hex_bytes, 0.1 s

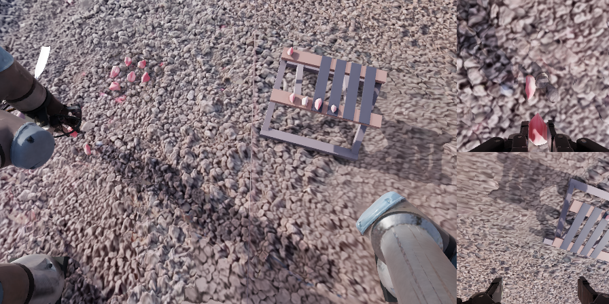R 523 346 332, -4 88 47, -100 -1 -5, 87. L -440 703 324, 0 100 0, -92 0 -40, 24. Camera 764, 1 94 34, 100 -1 0

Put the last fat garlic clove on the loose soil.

8008008008008008000007F67F1800802802815FFF
